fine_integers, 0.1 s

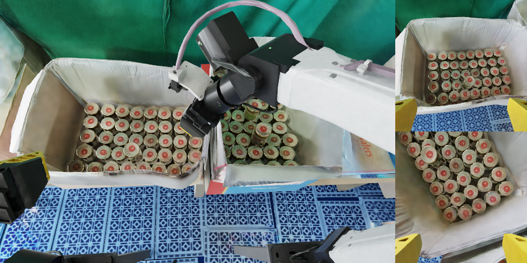R 315 -16 474, 24 42 -87, 86 -51 -1, 68. L 165 246 616, 80 -14 -58, -17 -99 1, 80. Camera 53 5 888, 46 -5 -89, -5 -100 3
31512,-1644,47403,-24488,-13860,-6273,6789,16540,24626,61584,27111,-2255,13997,8008

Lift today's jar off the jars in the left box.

30091,2711,46726,-21934,-16291,-6826,6824,16540,24626,61581,27113,-2274,13980,7952
